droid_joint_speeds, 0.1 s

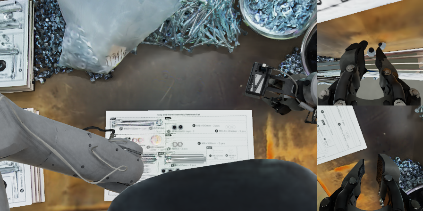R joints 39 -21 -63 -115 -19 -17 29, 347 -252 142, 18 38 -91, 91 -42 0, 20. L joints -4 -81 54 -106 30 -1 -70, 271 217 35, 21 47 -86, -91 41 0, 13. Camera 190 25 1047, 18 -2 -98, -12 -99 0

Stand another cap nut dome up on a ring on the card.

[0.00, 0.00, 0.00, 0.00, 0.00, 0.00, 0.00, 0.84, -0.18, 0.27, -0.03, -0.23, 0.03, -0.08, 0.38, 1.00]
